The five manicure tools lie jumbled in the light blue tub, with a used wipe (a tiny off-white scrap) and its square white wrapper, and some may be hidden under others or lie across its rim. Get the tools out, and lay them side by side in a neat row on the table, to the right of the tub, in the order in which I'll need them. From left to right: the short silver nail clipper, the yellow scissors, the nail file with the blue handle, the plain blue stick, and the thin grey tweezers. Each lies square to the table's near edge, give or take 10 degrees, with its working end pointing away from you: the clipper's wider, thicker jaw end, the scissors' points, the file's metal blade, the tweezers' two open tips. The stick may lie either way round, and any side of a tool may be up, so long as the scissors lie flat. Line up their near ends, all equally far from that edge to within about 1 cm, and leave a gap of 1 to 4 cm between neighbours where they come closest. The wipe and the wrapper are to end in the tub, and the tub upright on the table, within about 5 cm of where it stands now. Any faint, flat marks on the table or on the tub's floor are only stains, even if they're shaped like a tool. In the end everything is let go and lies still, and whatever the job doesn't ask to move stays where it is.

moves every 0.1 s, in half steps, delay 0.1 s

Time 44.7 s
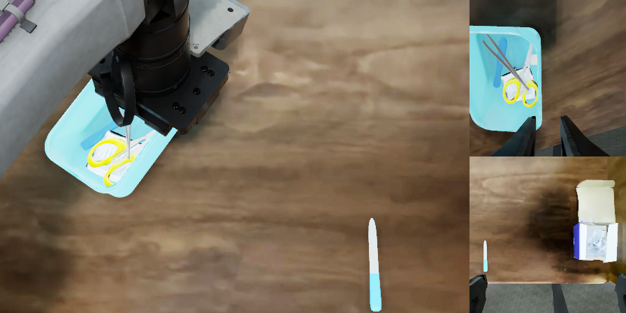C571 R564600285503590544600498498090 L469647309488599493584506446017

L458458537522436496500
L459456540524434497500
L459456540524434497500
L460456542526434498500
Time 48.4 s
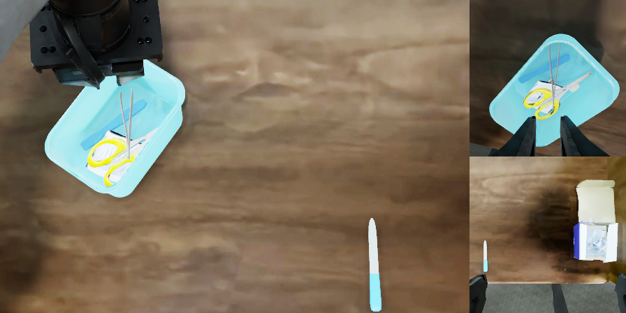C571 R564600285503590544600498498090 L457648320488599495599512510017

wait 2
L500530500
L500560500
L501580498500498500500
L503574504
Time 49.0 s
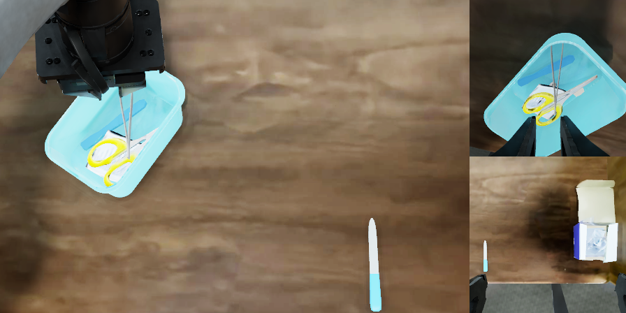C571 R564600285503590544600498498090 L456654318487599491598514510017

L505560512509498496500
L503548511509498496500
L503538511509500496500
L504534509509500496500
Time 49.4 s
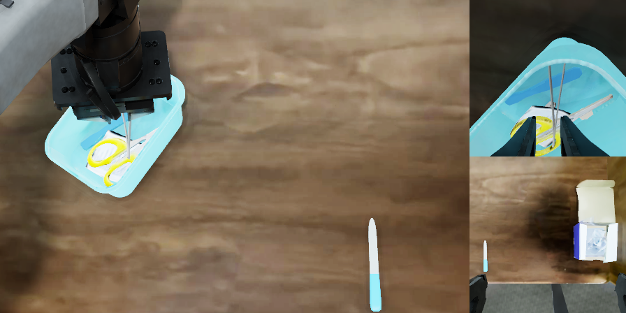C571 R564600285503590544600498498090 L456665318487599491598514511017

L504530505506500497500
L504520505506500497500
L504514505505500498500
L502516501
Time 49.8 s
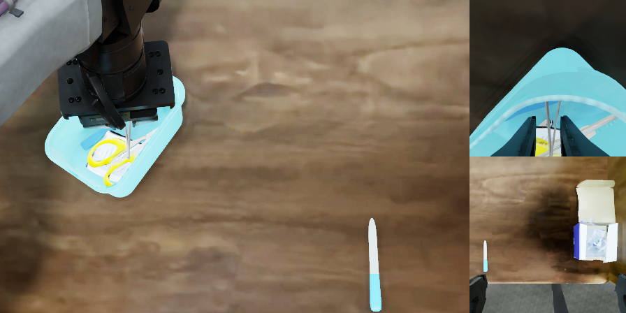C571 R564600285503590544600498498090 L456670318487599493598513511017

L501516498
L500518496
L501508498
L501500498
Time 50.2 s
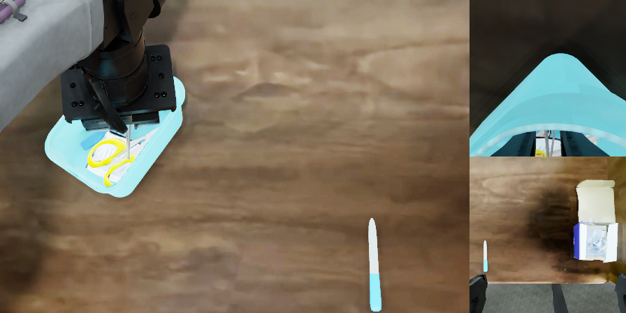C571 R564600285503590544600498498090 L456672318488599494598513512017

hold
hold
hold
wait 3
L501496498
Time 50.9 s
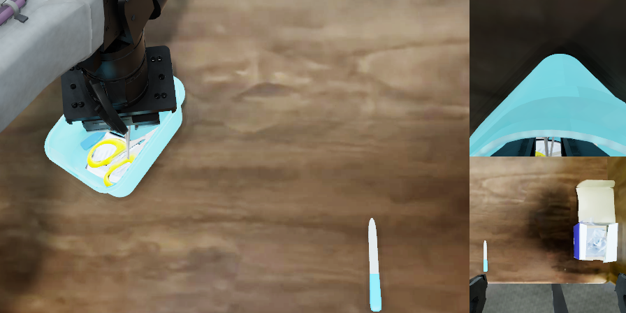C571 R564600285503590544600498498090 L456672318488599494598513512017

L503494499
L503494499
L503494499
L503494499
L503494499
L500494500
L500494500501500498495
L500496500501500498495
L503496499501500498494
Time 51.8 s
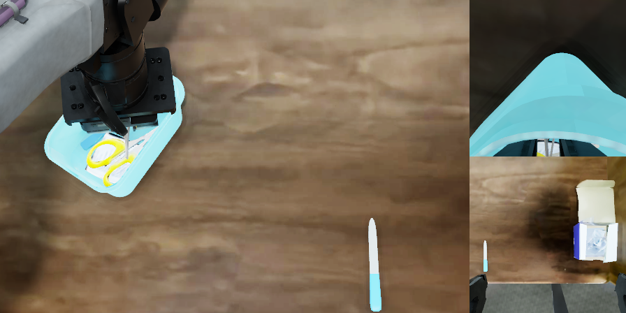C571 R564600285503590544600498498090 L456672318487599494598513512014

L504496502501500498495
L504496502501500498495
L504496502501500498495
L504498502501500498495
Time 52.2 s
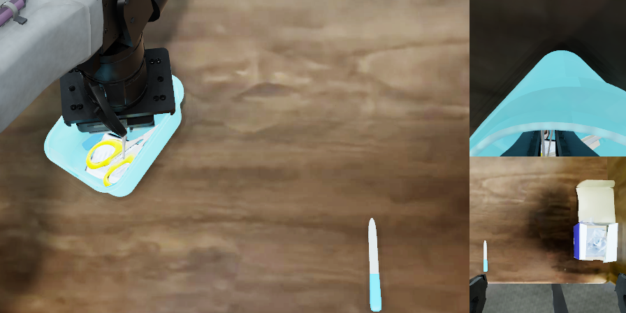C571 R564600285503590544600498498090 L456672318487599494598514512009

L504498502498500499495
L504490502498500499506
L504482502
L504466502
L505454503
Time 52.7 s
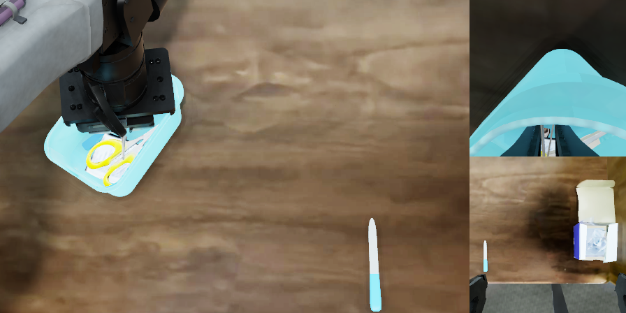C571 R564600285503590544600498498090 L456672317487599493598514512010

L505434503
L504420500
L503400499
L500384496501500498500
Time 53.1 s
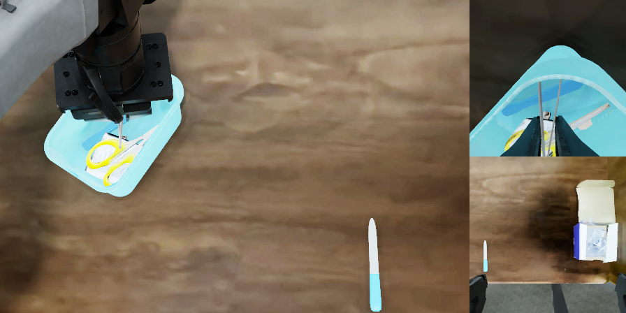C571 R564600285503590544600498498090 L456665319487599494598514512010

L499370493505500496500
L497362487507502495500
L497404485
L497450485498502499500
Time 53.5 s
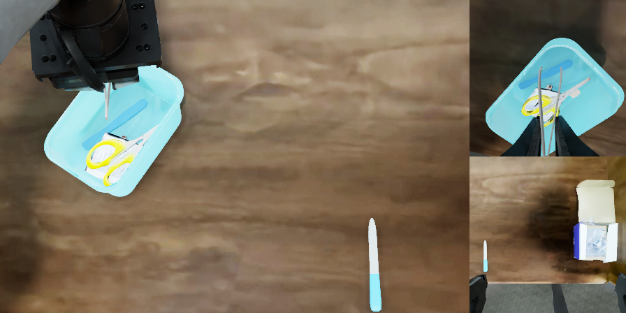C571 R564600285503590544600498498090 L457648320489599499599511512010

L498492483493502501500
L500510491492502503500
L503510495493502501500
L500510496493500501500
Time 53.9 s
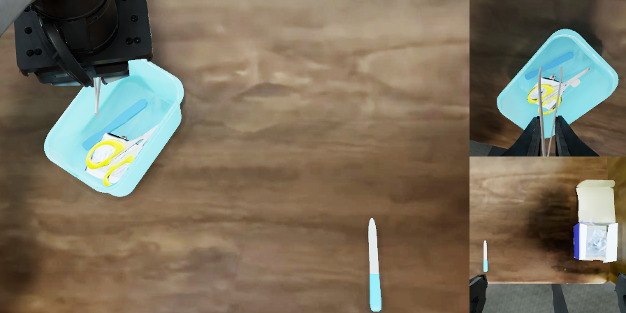C571 R564600285503590544600498498090 L456644319489599499599511512010

L500510496
L504508497
L503510499
L503510499
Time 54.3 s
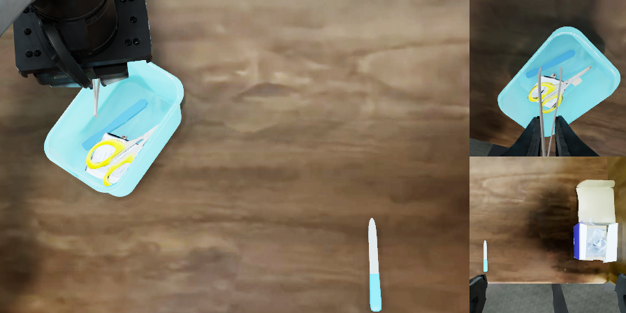C571 R564600285503590544600498498090 L456644318489599498599511512010

L504510500
L504510500
L504510500
L504510502
L504510500
L503510499
L503508499
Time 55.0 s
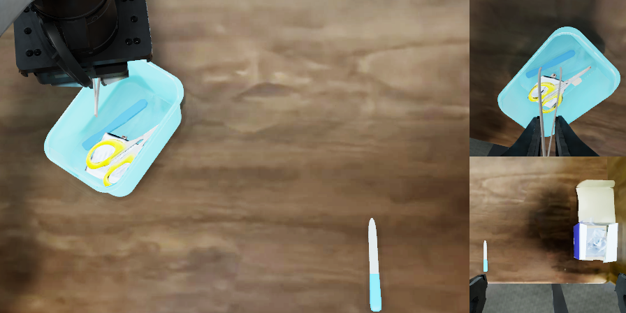C571 R564600285503590544600498498090 L456644318489599498599512512010

L503510499
L530512486499504497500
L557516473502506496500
L579520464504506493500
L571502476508504493500
L573488481513502489500
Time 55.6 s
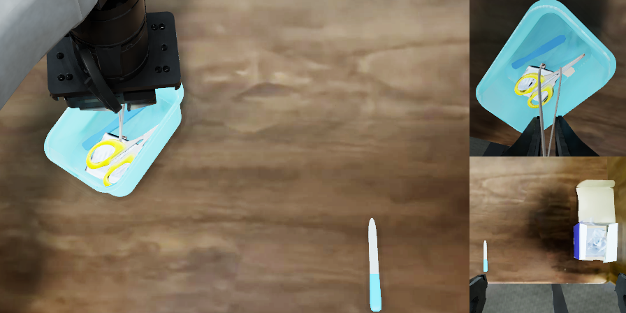C571 R564600285503590544600498498090 L462649313487599494599514509010

L573484481515502488500
L580488472514502487500
L567490479511502488500
L572492479511502488500
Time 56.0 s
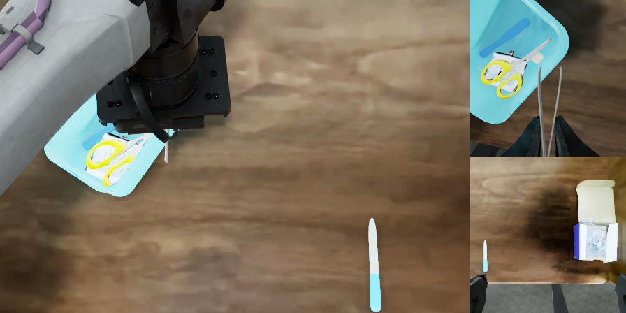C571 R564600285503590544600498498090 L473650309489599499599511507010

L573496477512502486500
L581498470514502487500
L567492476511502488500
L571492476511502488500
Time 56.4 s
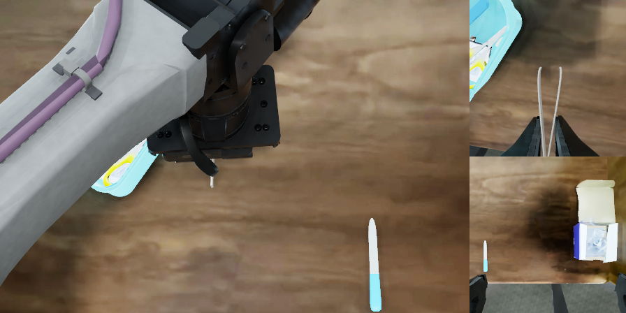C571 R564600285503590544600498498090 L483652304491600503600509504010

L571496476512502486500
L578504471514502487500
L564500477510502489500
L568500477513504489500
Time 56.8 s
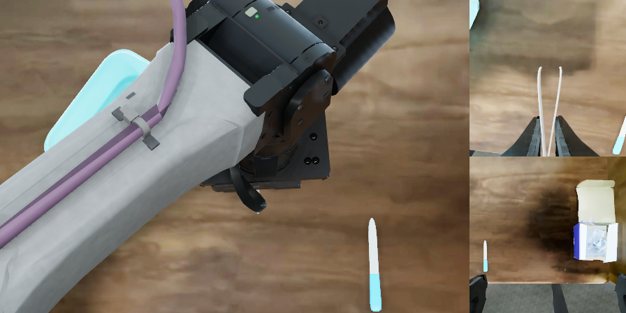C571 R564600285503590544600498498090 L493654298494600506600506502010

L570502478513502489500
L577510472513502489500
L561510478511502492500
L565518475510504494500
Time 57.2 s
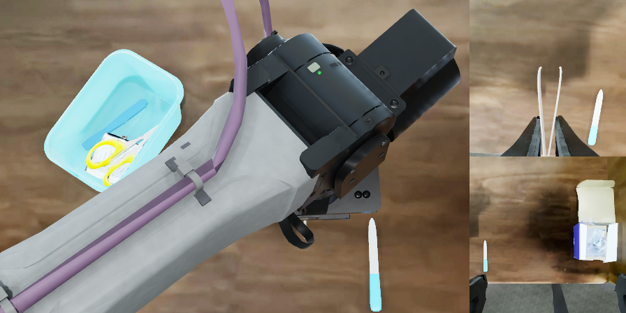C571 R564600285503590544600498498090 L503654293499599511600501500009

L564526477509502496500
L573534472509502496500
L560532479508502497500
L569530479510504494500
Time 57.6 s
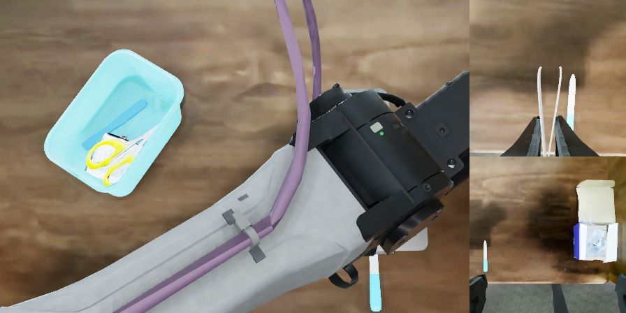C571 R564600285503590544600498498090 L512657287501599514600499497009

L574524482511502492500
L581526483514502491500
L583538480511504492500
L575546480510504494500
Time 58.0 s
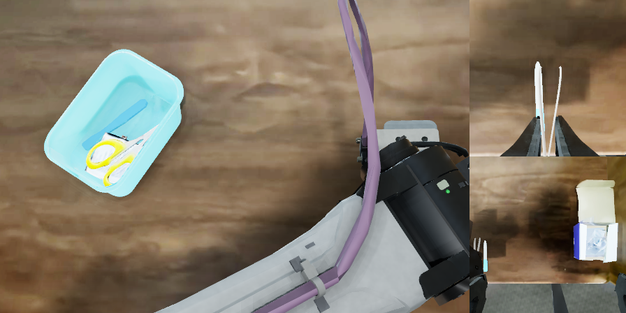C571 R564600285503590544600498498090 L522660282504598518600497494009

L556538493507502495500
L542540506506500497500
L534538513506498497500
L531536514506498497500
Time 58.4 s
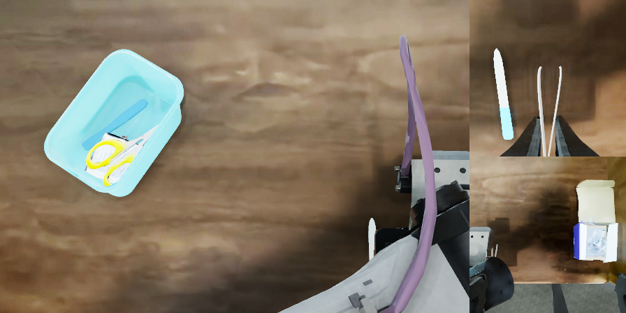C571 R564600285503590544600498498090 L529666279505598519600497493009

L527538509
L525534508
L526530507
L526526507
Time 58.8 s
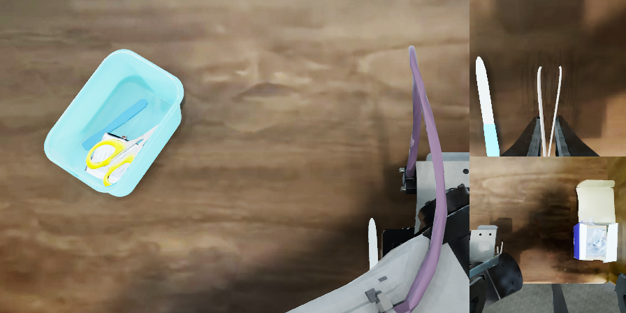C571 R564600285503590544600498498090 L531670280505598520600496494009

L524526506
L522522505
L518510505
L516498504
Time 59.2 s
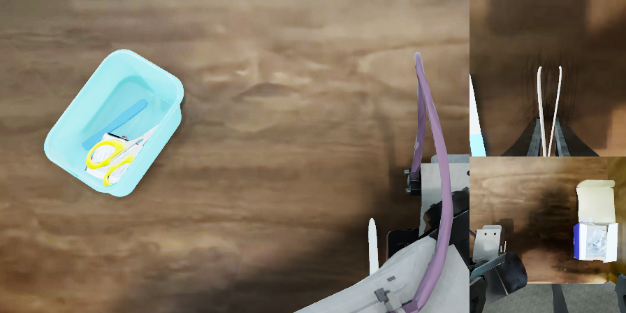C571 R564600285503590544600498498090 L532673281505598520600496494009

L516496504
L512500502
L507508499
L505510498
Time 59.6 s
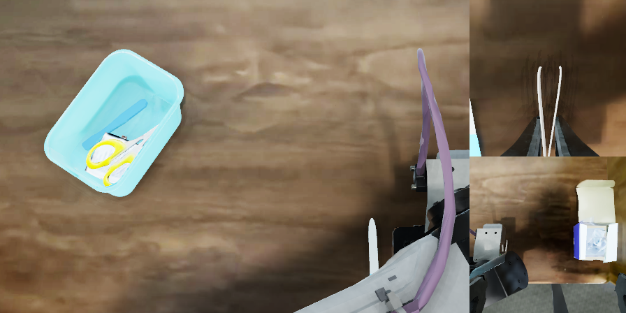C571 R564600285503590544600498498090 L533671281507597521600494494009

L505510498
L505510498
L504510500
L505510498
L505510498
L504510500
L504510500
L505510498
L504510500
L505516498
L505520498
L505518498
L505516498
L505516498501502503517
L505516498501502503517
L504516500501502503511
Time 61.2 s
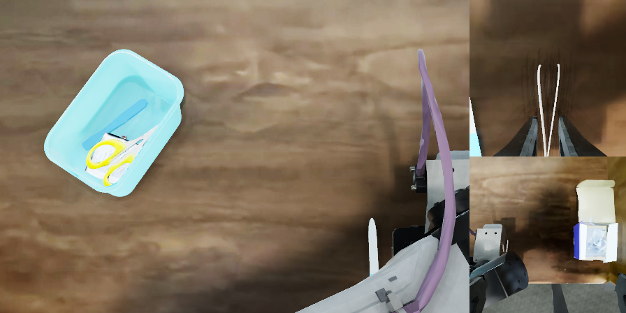C571 R564600285503590544600498498090 L533671281507597521600494494020

L504514500
L505516498
L504516500
L505492498
L504468497
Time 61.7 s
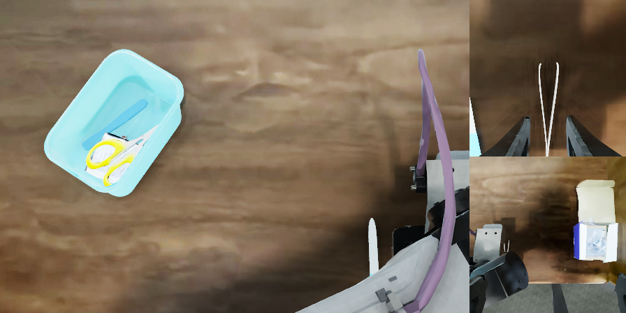C571 R564600285503590544600498498090 L533671281507597521600494494026

L505446496
L501436494
L494432495501504503500
L486430497498506504500
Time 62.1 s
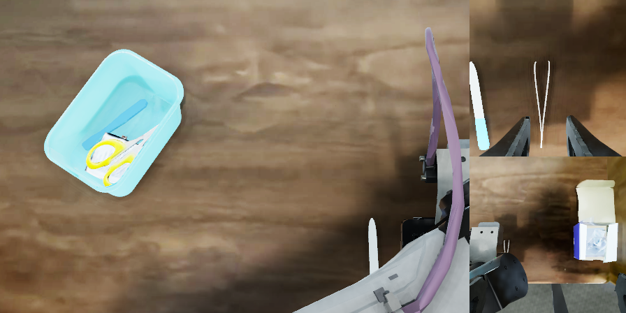C571 R564600285503590544600498498090 L535663281507597522600494494026

L461436509496512503500
L442436524496518500500
L442444524495518497500
L439448536494522495495
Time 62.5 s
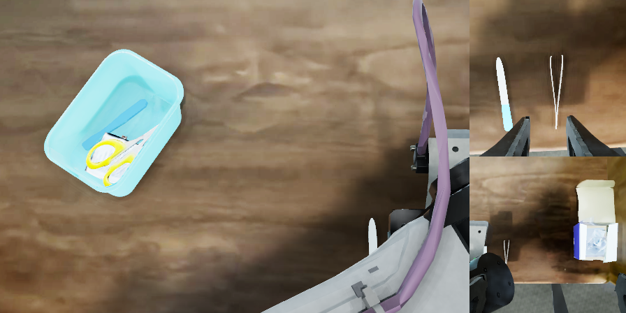C571 R564600285503590544600498498090 L529657282505598519600497491026

L442456538495526493495
L437464535493532492495
L461470527496526491500
L464466531497528489500
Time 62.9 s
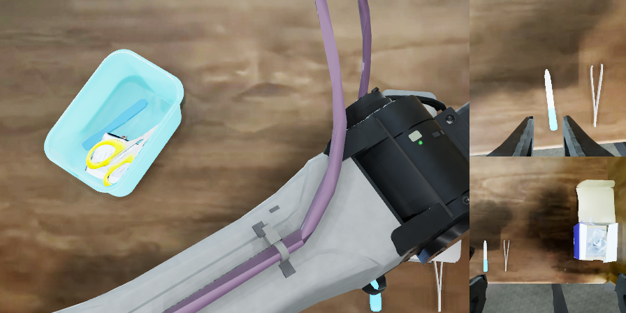C571 R564600285503590544600498498090 L516653288505599514599497484020

L459464531496530487500
L442464533495532488500
L458466528497526489500
L458464533497528487500
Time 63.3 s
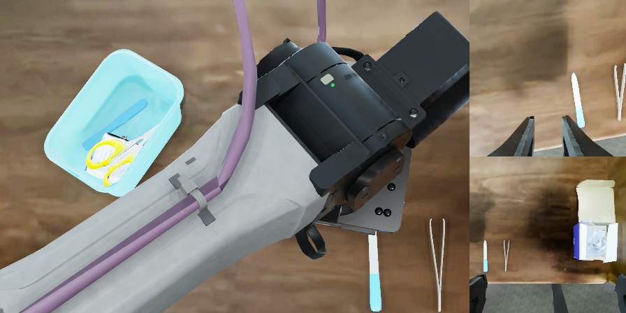C571 R564600285503590544600498498090 L507650293508599510597495476019

L456466529497530489500
L442466529495534488500
L454468524497526489500
L451468522497528489500
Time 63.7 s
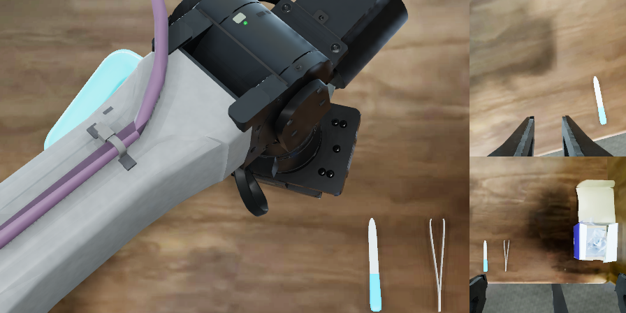C571 R564600285503590544600498498090 L498647299512599507594491468019

L449472521494530490500
L438472524492534489500
L451474520496528491500
L451470524497528487500
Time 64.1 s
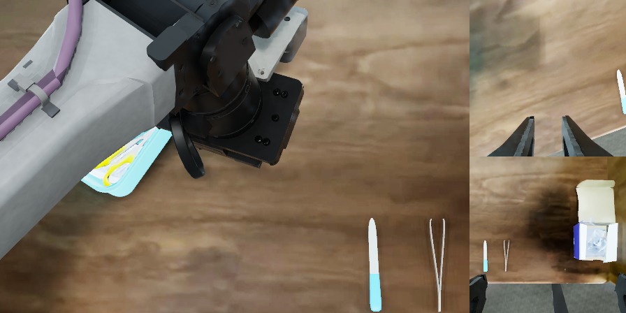C571 R564600285503590544600498498090 L488646304513599502591488460019

L453466525498530486500
L445464532498534483500
L458466528500526487500
L454474528500528487500
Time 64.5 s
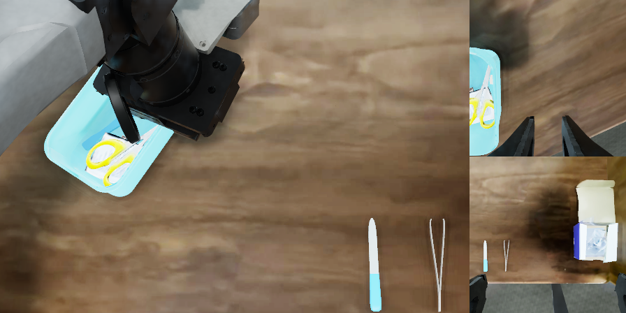C571 R564600285503590544600498498090 L477643309516599498587485452019

L454484524496530487500
L453488525494530486500
L460494525495524488500
L469512516494524490500
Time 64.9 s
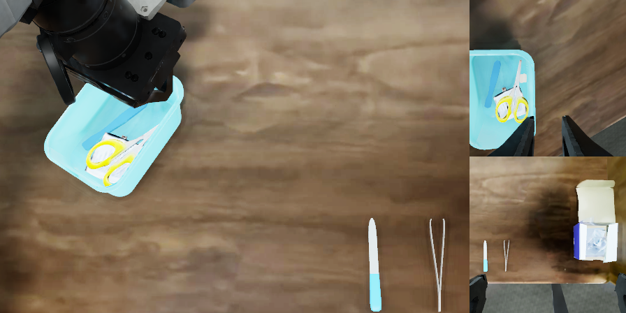C571 R564600285503590544600498498090 L468640314520598497582482445019

L482520509493524492500
L488520510494522490500
L494516511496516491500
L498516508497512489500
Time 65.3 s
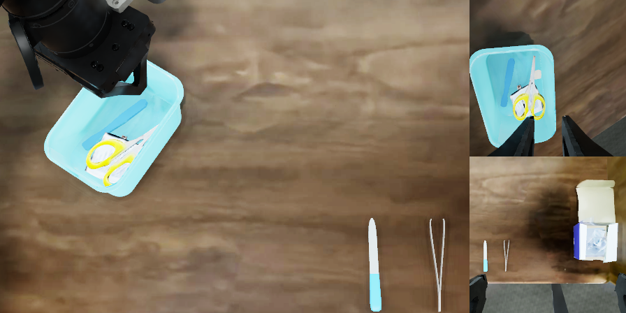C571 R564600285503590544600498498090 L463642315520598493577480440019

L506518505498510490500
L512522502498510490500
L512528502497508492500
L512530502497506492500
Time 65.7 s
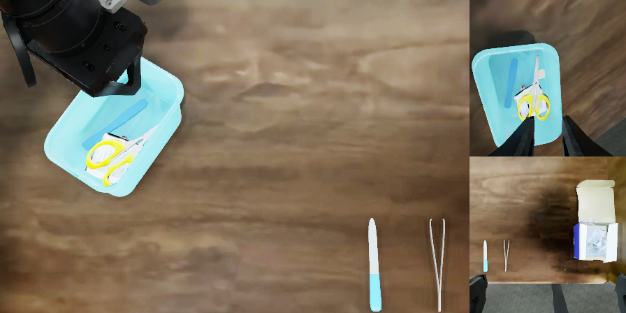C571 R564600285503590544600498498090 L462643316520598492576479438019

L515528506499506493500
L515524506500506491500
L515518506500506491500
L513516505499506493500
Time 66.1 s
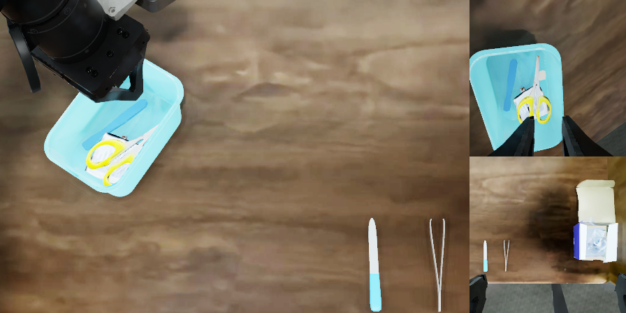C571 R564600285503590544600498498090 L462645316520598492575479438019

L513512505499506493500
L514510503499506493500
L512512504499506493500
L512512504499506493500
L512512504499506493500
L514512503499506493500
L512512502497506492500
L511510501497504492500
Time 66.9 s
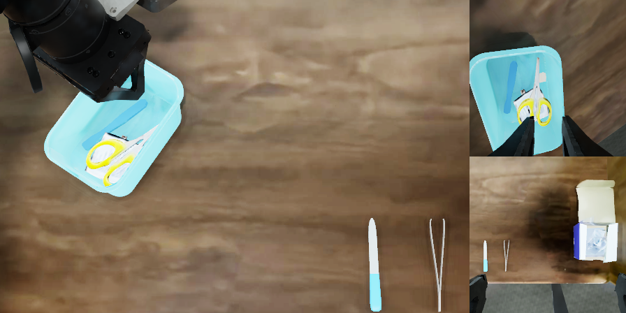C571 R564600285503590544600498498090 L462646316521597492575479437019

L511512501497504494500
L509510500498504495500
L508512502498504495500
L508510502498504495500
L508510502498504495500
L509510500498504495500
L509510500497504496500
L509510500
L506510501
L506510501
L506508501
L509508500
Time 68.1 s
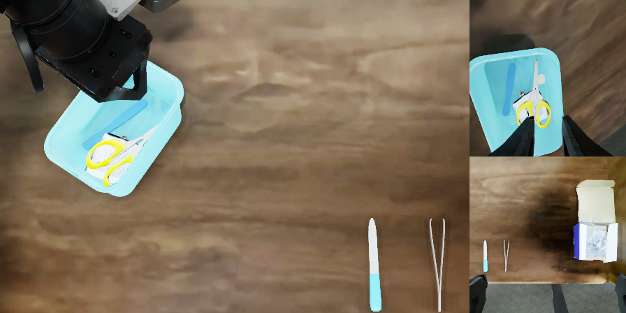C571 R564600285503590544600498498090 L463646316522597492574478437019

L508508502
L509538500497502494500
L510568498497502492500
L513592497496504491500
L512590502500502491500
L514578512506502489500
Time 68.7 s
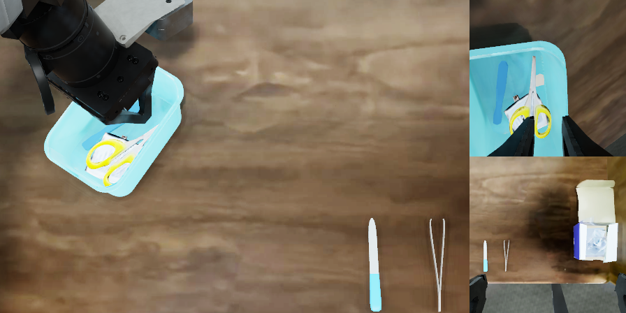C571 R564600285503590544600498498090 L462656313522597488574476438019

L512564511507502490500
L510556512506502492500
L507548513507502495500
L503544511505502496500
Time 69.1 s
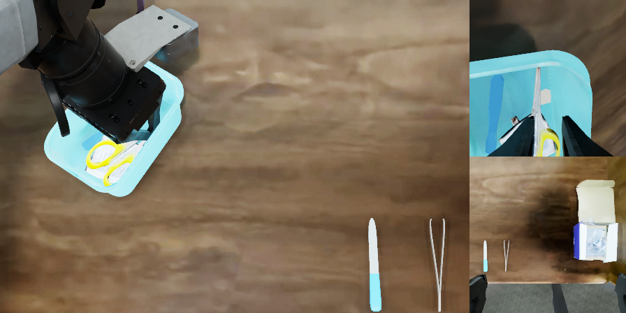C571 R564600285503590544600498498090 L462665313523597489574476437019

L503540508504502497500
L502536505
L503532504
L501532503
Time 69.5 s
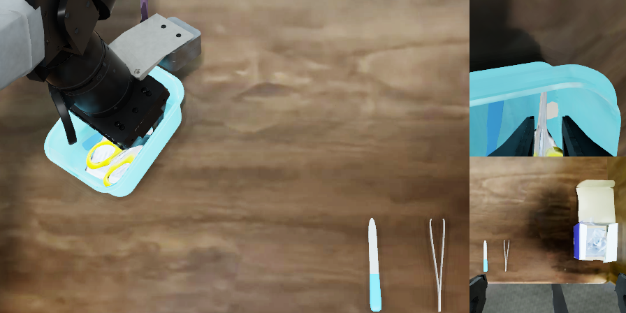C571 R564600285503590544600498498090 L463669313523597491574476437019

L500534500
L500530500
L502518501
L501508503
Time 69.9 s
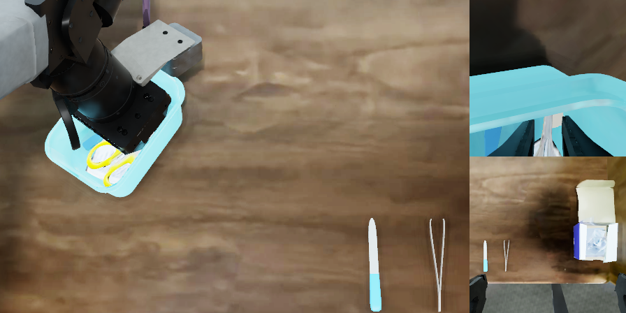C571 R564600285503590544600498498090 L463672313523597491574477437019

L502506501
L502506501
L502506501
L502506501
L502506501
L502506501
L502506501
L502504501
L502504501
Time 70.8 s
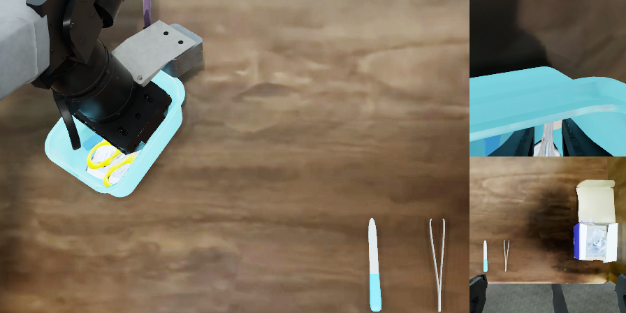C571 R564600285503590544600498498090 L463672313523597491573477436019

L502504501
L502504501
L502504501
L502504501
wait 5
L502504501500500500495
L499504502500500500495
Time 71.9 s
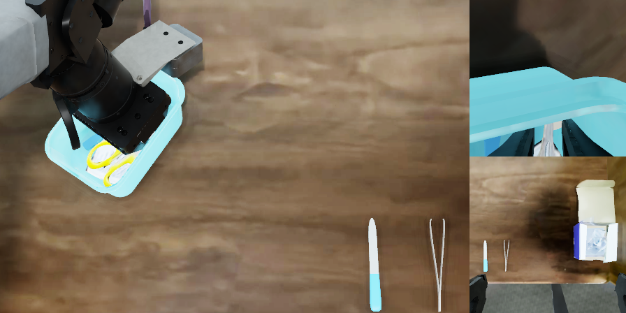C571 R564600285503590544600498498090 L463672313524597491573476436018

L499504502499500502493
L497504501499500502493
L497504501501500503495
L497504501501500503495
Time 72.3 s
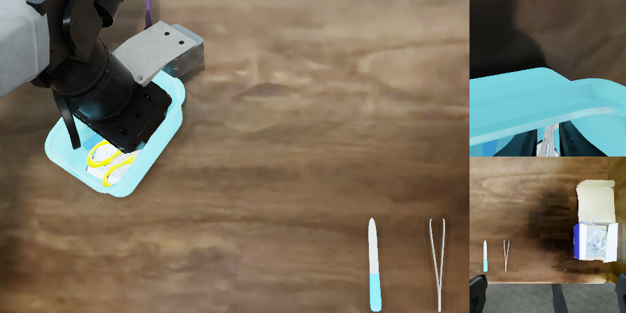C571 R564600285503590544600498498090 L463672313525596490573475436015

L496498498501500503506
L495492497
L495484497
L496476500
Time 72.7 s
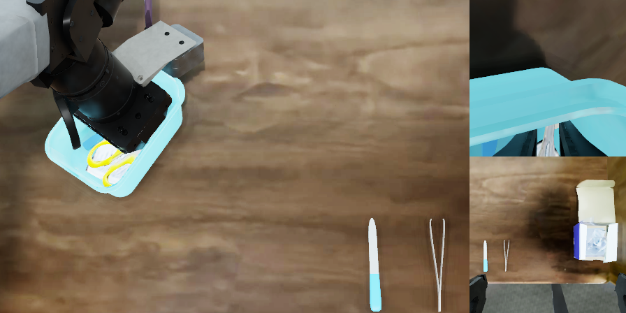C571 R564600285503590544600498498090 L463672313525596490573475436015

L497462501
L497446501
L497424501
L496408500
L495386497
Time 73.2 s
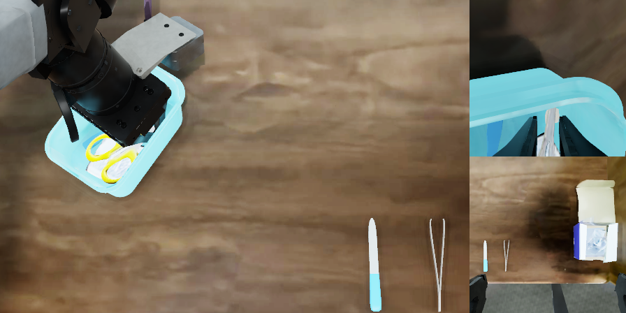C571 R564600285503590544600498498090 L463669314525596490573475436015

L494370495
L493350492
L493338487
L490378481
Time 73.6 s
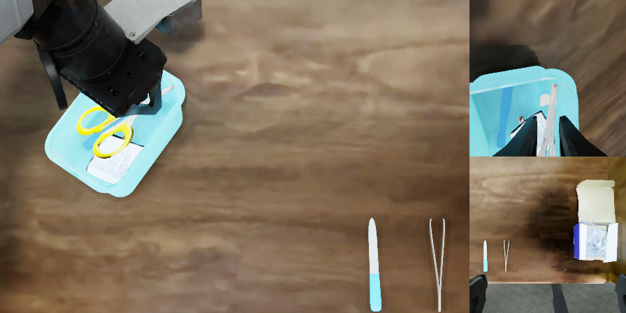C571 R564600285503590544600498498090 L464655317525596491572475436015

L488426471
L484468465493500505500
L488480471
L489478478
